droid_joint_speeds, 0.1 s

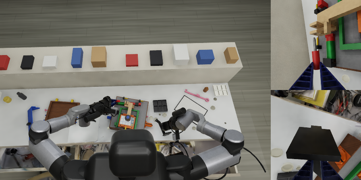R joints -45 -82 66 -115 -82 44 115, 296 -230 80, 2 31 -95, -31 91 29, 15. L joints -65 64 -87 -99 17 8 94, 476 84 133, 49 -63 -60, -69 14 -71, 14. Camera -1 -26 1341, 42 -2 -91, -4 -100 1

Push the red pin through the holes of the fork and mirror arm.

[0.04, 0.14, -0.19, 0.33, -0.86, -0.06, -0.28, 1.00, 0.00, 0.00, 0.00, 0.00, 0.00, 0.00, 0.00, 1.00]
